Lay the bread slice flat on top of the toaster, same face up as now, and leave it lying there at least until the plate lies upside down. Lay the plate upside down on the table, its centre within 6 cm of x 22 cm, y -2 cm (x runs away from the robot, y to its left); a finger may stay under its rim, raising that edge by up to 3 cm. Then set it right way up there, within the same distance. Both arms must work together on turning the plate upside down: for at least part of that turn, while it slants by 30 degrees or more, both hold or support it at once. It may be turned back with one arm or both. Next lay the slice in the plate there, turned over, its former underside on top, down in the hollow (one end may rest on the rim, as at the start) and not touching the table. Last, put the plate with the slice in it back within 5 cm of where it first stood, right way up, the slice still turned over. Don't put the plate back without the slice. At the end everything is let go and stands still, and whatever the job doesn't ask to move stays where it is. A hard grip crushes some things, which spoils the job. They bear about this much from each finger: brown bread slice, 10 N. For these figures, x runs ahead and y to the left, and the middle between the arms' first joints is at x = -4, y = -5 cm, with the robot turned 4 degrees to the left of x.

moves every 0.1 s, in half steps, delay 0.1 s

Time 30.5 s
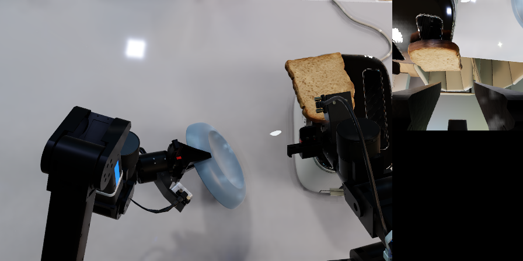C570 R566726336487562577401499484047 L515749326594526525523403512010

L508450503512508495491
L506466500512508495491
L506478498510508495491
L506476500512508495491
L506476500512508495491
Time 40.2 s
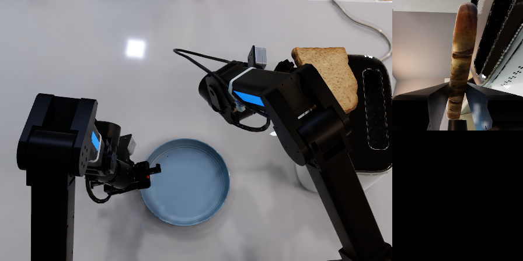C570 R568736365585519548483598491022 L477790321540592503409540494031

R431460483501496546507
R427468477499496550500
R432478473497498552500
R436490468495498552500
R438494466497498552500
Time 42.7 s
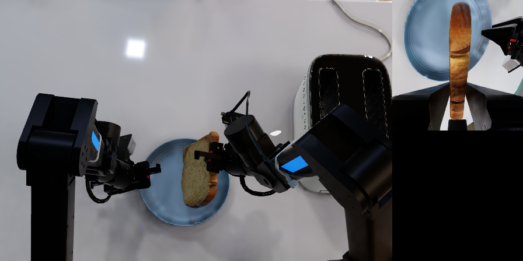C570 R514764327447580529417444502021 L477790321540592503409540494031

R480500503503500518500
R486494503503498510500
R488490503504498506500
R490492501502498506500
R490494501502498506500
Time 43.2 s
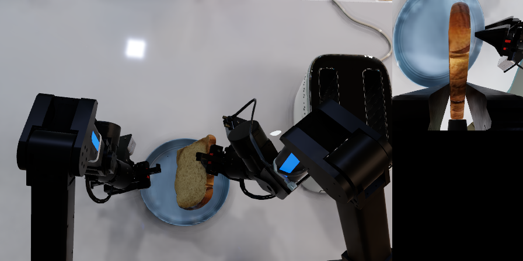C570 R512766327441575529422438504021 L477790321540592503409540494031

R490494501502496506500
R494496502
R496498500
hold
hold
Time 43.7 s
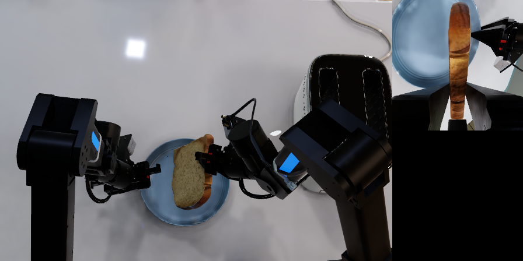C570 R511765327439574529424436503021 L477790321540592503409540494031

hold
hold
R502512498502498498500
R504522496504498498500
R504528494506498498500
R502528496508498501500
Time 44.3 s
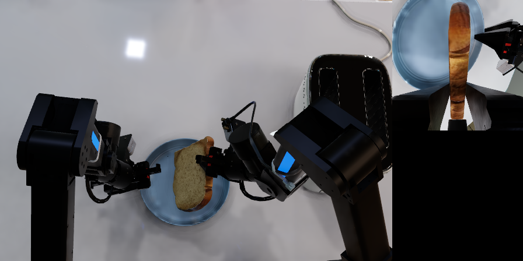C570 R512768326439574528423436501021 L477790321540592503409540494031

R500522500506498500500
R500518504
R498512504
R500510502
R500508502502500500514
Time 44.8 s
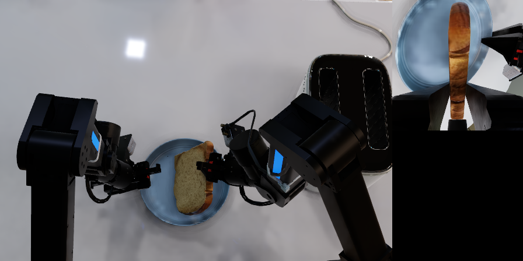C570 R512773326438573529423436498021 L477790321540592503409540494031

R500506502500500500508
R504510498500502500512
R510514499500502498507
R516520499500502498512
R520524501500500500508
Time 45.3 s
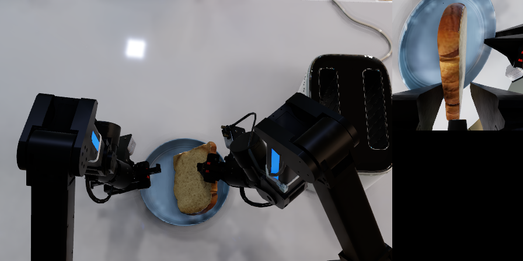C570 R512775326438572530424435498036 L477790321540592503409540494031

R518524499500500500507
R514522499
R514516495
R520510493
R521504491
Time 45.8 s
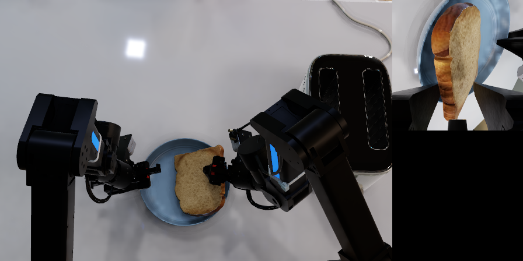C570 R516780326438573530423436499046 L477790321540592503409540494031

R521500489
R523492488
R525486488
R519462491
R512440495
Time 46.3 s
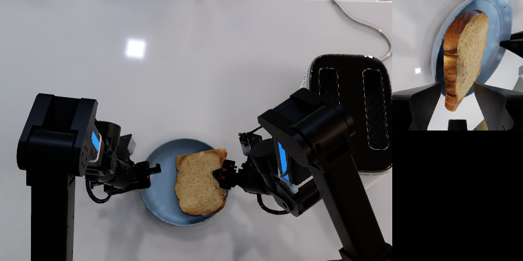C570 R522778323438573530424436499046 L477790321540592503409540494031

R508424497
R506420494
R505432492496500496500
R505448490494500496500
R507476488494500496500
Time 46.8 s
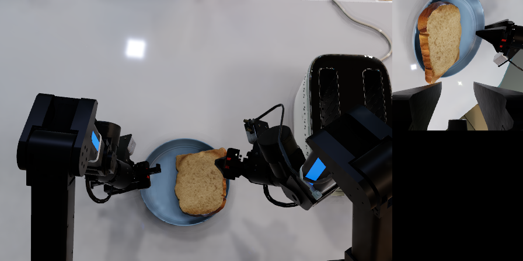C570 R522759324437571532425434497046 L477790321540592503409540494032

R505496492494500496500
R504504494
hold
hold
hold
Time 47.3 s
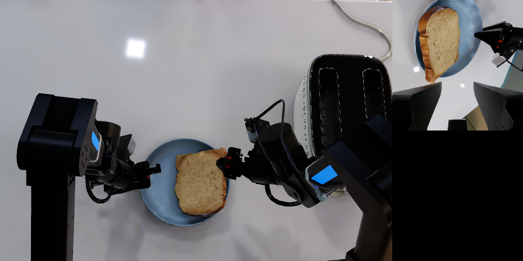C570 R522758323438573530423436498046 L477790321540592503409540494032

L500504496500500500488
L501510492500500500488
L500510494500500500473
L500506498500500500479
L500500502500500500493
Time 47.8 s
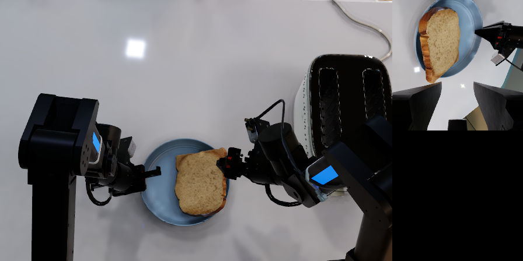C570 R523758323438573530423436499046 L477791320540592502409540493007

L500498500500500500495
L500492500500500500495
L500484500500500500495
L502462504
L505446508
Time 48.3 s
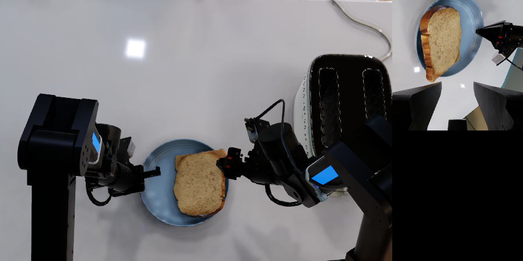C570 R522758323438573530423436498046 L476790319537593502408537493006

L516450535501502492495
L522464558501502488495
L523476574501500488495
L523486574499500488495
L521490550497500490495
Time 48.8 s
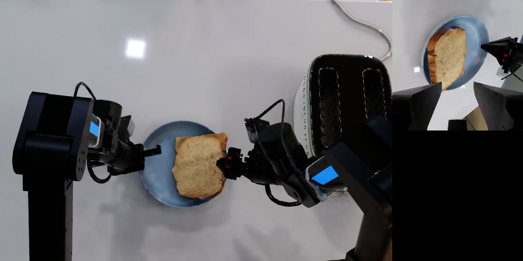C570 R522758323438573530423436498046 L476784329535594503407535494006

L523490550497502490495
L524490560497502490495
L522488556501500488495
L522490558501500488495
L524496562497502490495
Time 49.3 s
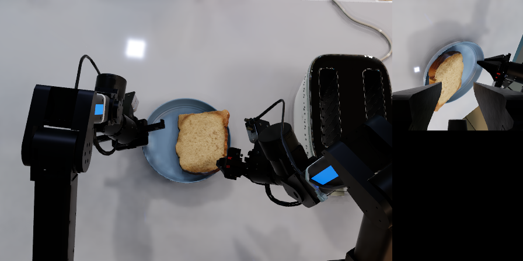C570 R522758323438573530423436498046 L478784345535594503407535493006

L521494546499502488495
L519508521499500488495
L518530507499500490495
L518530505499500488495
L515516509503502490495
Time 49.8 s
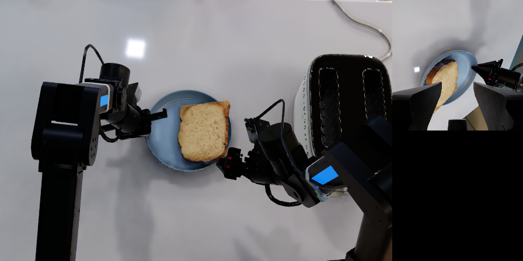C570 R522758323438573530423436498046 L479789352537593501407537493006

L507510509
L506512506
L502508504500500498515
L500502502500500500515
L494492500500500502521
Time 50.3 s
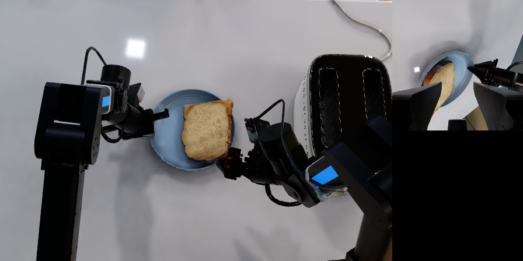C570 R522758323438573530423436498046 L481791353540592502409540494008

L490482499500500502512
L478452501500500500510
L466428504502500500505
L456406501500500500519
L454396497500500500517
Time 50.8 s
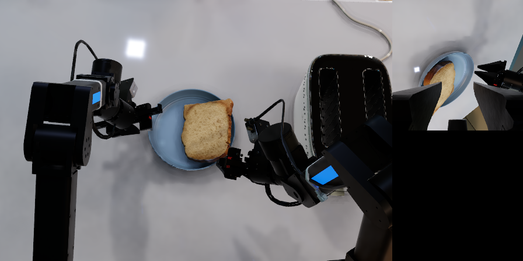C570 R522758323438573530423436498046 L476782353540592502408540493037

L472432494498502500509
L490474495
L503500492
L502500496
hold
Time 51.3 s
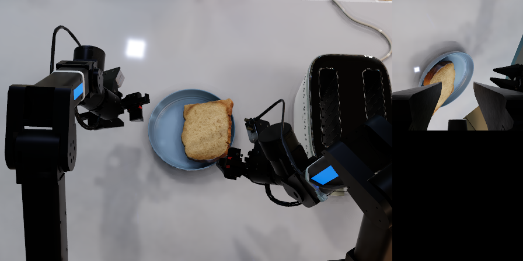C570 R522758323438573530423436498046 L472771353539592502408539493049

hold
hold
hold
hold
hold
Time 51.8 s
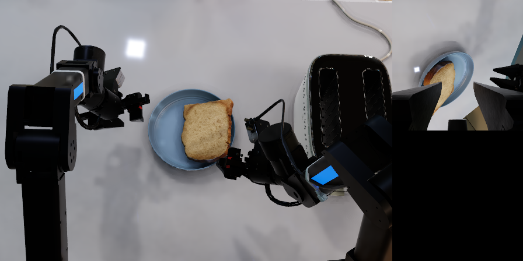C570 R522758323438573530423436498046 L472771353539592501408539493049

hold
hold
hold
hold
hold
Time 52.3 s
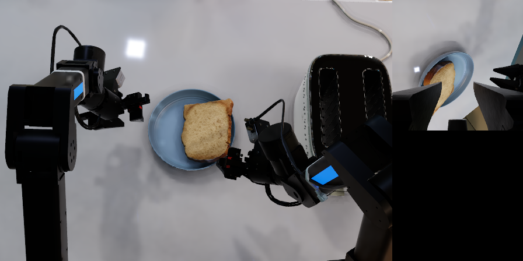C570 R522758323438573530423436498046 L472771353540592501408540493049

hold
hold
hold
hold
hold
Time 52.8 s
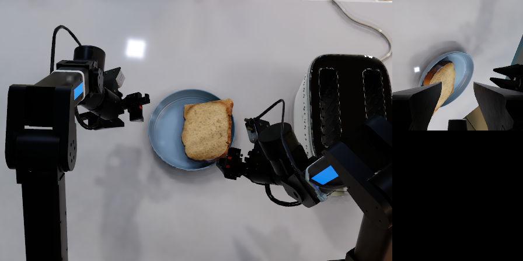C570 R522758323438573530423436498046 L472771353540592501408540493049

done
